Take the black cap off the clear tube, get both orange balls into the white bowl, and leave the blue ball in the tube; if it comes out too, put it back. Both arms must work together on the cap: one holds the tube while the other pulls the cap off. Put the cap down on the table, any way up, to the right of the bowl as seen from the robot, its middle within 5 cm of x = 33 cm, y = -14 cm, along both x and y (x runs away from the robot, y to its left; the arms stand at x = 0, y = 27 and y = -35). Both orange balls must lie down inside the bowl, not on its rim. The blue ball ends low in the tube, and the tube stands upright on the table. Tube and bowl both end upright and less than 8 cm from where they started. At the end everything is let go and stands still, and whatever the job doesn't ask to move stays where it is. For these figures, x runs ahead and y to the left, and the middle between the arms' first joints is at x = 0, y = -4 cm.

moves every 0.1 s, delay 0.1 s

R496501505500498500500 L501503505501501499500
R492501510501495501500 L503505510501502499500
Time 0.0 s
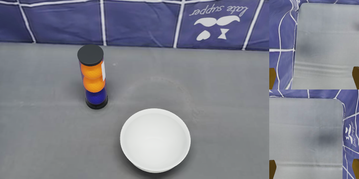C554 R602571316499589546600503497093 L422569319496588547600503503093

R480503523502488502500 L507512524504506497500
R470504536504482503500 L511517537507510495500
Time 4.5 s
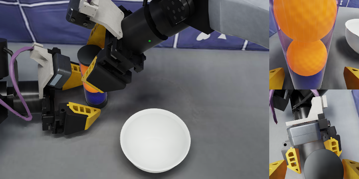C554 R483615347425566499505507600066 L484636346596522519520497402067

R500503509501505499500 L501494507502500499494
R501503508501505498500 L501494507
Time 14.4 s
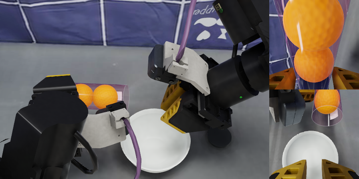C554 R513618325430572501509506599015 L476619333500539592508592461041

R500498499
R500498500
R500498499
R500498499
hold
R492505501501499498500 L500502499500502503490
R484512502500499496500 L500502500500503506490
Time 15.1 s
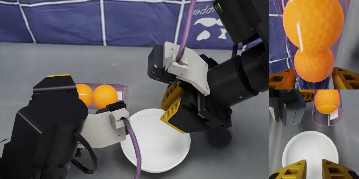C554 R512618325431572501508506599015 L476619333500539592508592461041

R477524505500500493500 L500503500500506512490
R474540507499501491500 L501502500500508516490
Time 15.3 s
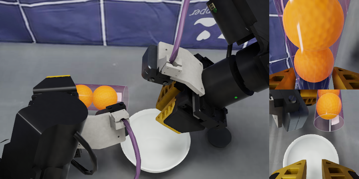C554 R509617324431572502507504600015 L476619333500539592506592461041

R484547507497502491500 L501502500500509519490
R494543506497503493500 L501502500500509521490
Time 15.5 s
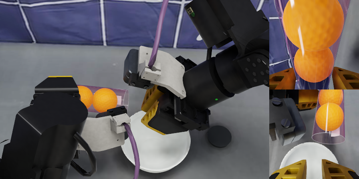C554 R505621325433574501506503600015 L476619333500539592498592461041

R500527507498503496500 L501502500500510521490
R501518506499502498500 L501502500500510521490
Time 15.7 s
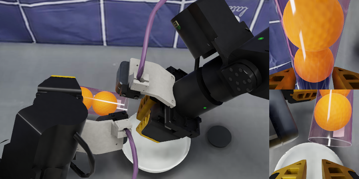C554 R503626325435576501507504600015 L476619333500539592489592461041

R502519503498501497500 L501502500500509519490
R503520501497501497500 L501502500500508516490
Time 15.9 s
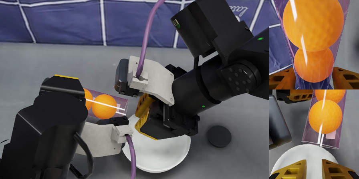C554 R503625326434576503507502600015 L476620333500539592477590462041

R504520501497501497500 L501502500500506511490
R504520500496501496500 L501502500500504508490
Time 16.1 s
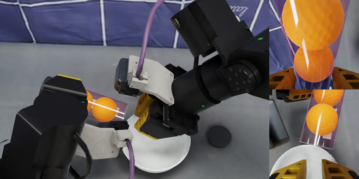C554 R503625326434575503507502600015 L476620333500539592472589463041

R504518500496501496500 L501502500500503505490
R504514499497501497500 L501502501500502503490
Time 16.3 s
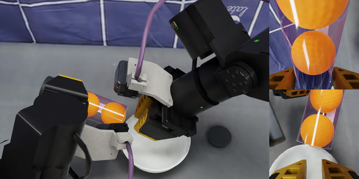C554 R503628326435576502507503600015 L476620333500539592469588463041

R503506499 L501502501500502503490
R502502499 L501502501
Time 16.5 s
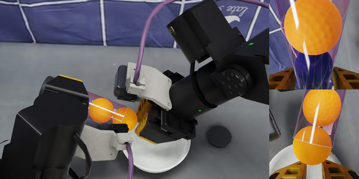C554 R503630326437577502508504600015 L476620333500539592468587463041

R502501498 L501501500
R501501498
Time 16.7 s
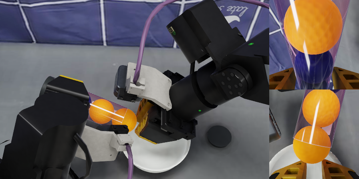C554 R503630326437577502508504600015 L476620333500539592467587464041

R501501498
R501501498
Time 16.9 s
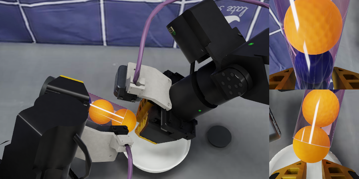C554 R503630326437577502508504600015 L476620333500538592466587464041

R501501498
R501501498
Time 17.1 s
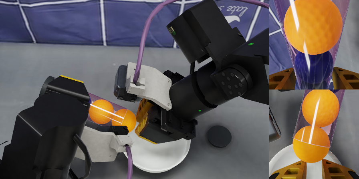C554 R503630326437577502508505600015 L476620333500538592466587464041

R501501498
R501501498
R501501498
hold
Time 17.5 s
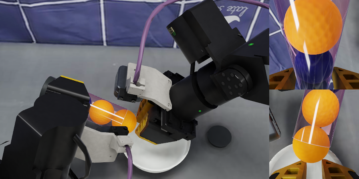C554 R503630326437577501508505600015 L476620332500539592466587464041

hold
hold
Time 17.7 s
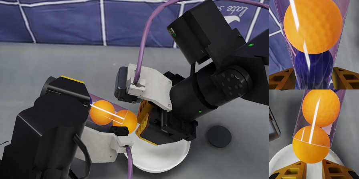C554 R504630326437578501508505600015 L476620332501539592466587464041

hold
hold
R500499500500500500510 L500499501500496491490
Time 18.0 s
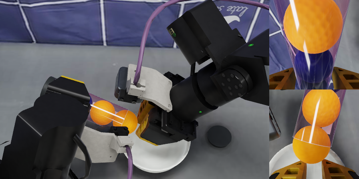C554 R504630326437578501508505600015 L476620332501539592466587464041

R500499500500500500510 L500499501500492482490
R500499500500500500505 L500499501500493483490
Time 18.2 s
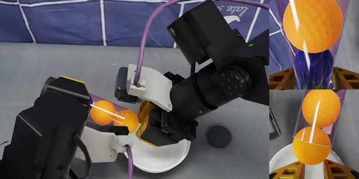C554 R504630326437578501508505600021 L476620332501539592469588463041

L500499501500495487490
R499499500501500501521 L500498501500497492490
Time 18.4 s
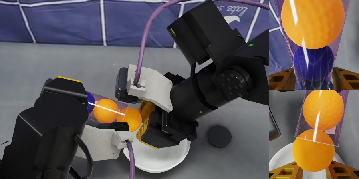C554 R504630326437578501508505600024 L476621332501539592476589462041

R499499500501500501521 L501498501500498494490
R499498501501500501511 L501498501501498496490
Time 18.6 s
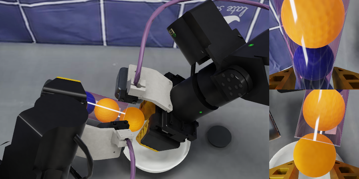C554 R504631326438578501508506599039 L476621332501539592479590462041

R499497502 L501498501501498497490
R498496502 L500498501
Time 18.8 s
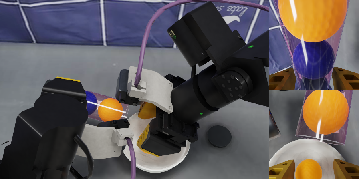C554 R504631325438578500508506599044 L477620333501539592481590462041

R498496502
R498496502
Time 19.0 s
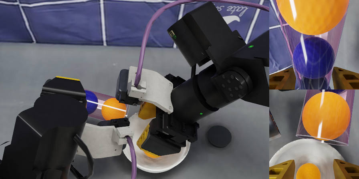C554 R504631325438578500508506599044 L477620333501539592483591462041

R499496502
R499497501 L499499500500502506490
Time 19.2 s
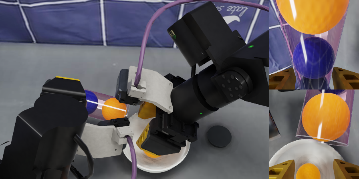C554 R504631326437578501508506599044 L477620333501539592483591462041

R499497501 L499499500500504511490
R499498500500500501470 L499498500500505514490
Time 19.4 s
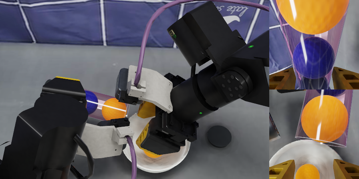C554 R504631326437578501508505600044 L477620333501539592482591462041

R500498500500500500470 L499499500500506516490
R500498500500500500484 L499499500500505513490
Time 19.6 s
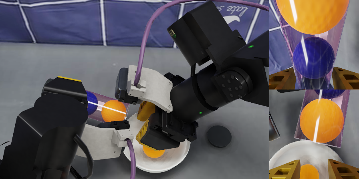C554 R504631326437578501508505600023 L477621333501539592476590463041

L499499500500503509490
L499499500500502506490
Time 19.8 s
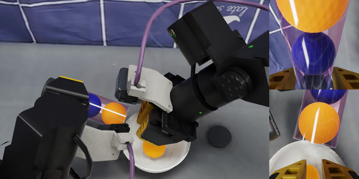C554 R504631326437578501508505600015 L476621333501539592471588463041

L499498500500501505490
L499499500500501504490
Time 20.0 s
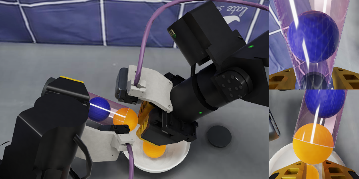C554 R504631326437578501508505600015 L476621333501539592470588464041

L499499500500501504490
L499499500500501503490
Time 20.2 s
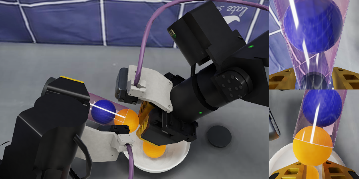C554 R504631326437578501508505600015 L476621333501539592469588464041

hold
hold
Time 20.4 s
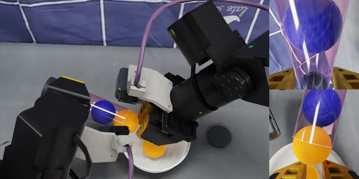C554 R504631326437578501508505600015 L476621333501539592467587464041

hold
hold
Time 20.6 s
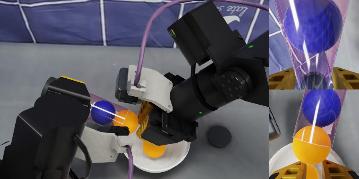C554 R504631326437578501508505600015 L476621333501539592466587464041

hold
R500498500500500500509 L500499500500496491490
R500499500500500500509 L500499500500492482490
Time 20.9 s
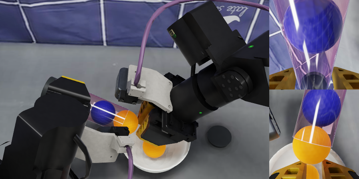C554 R504631326437578501508505600018 L476621333501539592467587464041

R500499500500500500505 L500499500500493483490
L500499500500495487490
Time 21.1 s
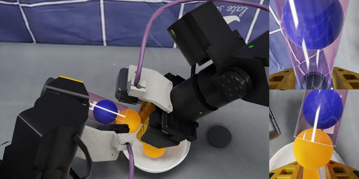C554 R504631326437578501508505600023 L476621333501539592472589463041

R499498500500500501521 L501499500500497491490
R499498500500500500521 L501498501500498493490
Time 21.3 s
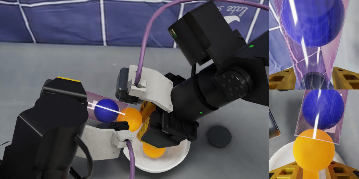C554 R504631326437578501509505599033 L476621332500539592477590462041

R499499500500500500511 L501498501500498494490
L501498500500499495490
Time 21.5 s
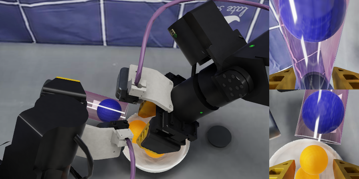C554 R504631326437578501509505599044 L476621332500539592479590462041

L502498500500500497490
L501498500
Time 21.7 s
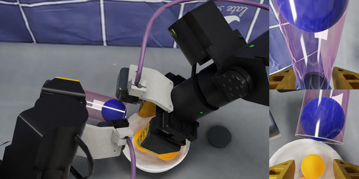C554 R504631326437578501509505599044 L476621333500539592481590462041

L501498500
L502498500
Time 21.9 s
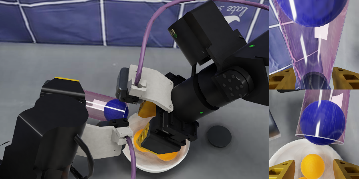C554 R504631326437578501509505599044 L476621333500539592482591461041

R503492500 L502497500500498493490
R506486498 L502495500500495487490
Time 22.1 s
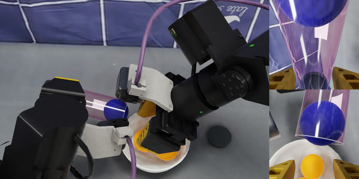C554 R504630326437578501509505599044 L476621333500539592483591462041

R517474493 L506497500493501483490
R525464489 L510500499486508482490
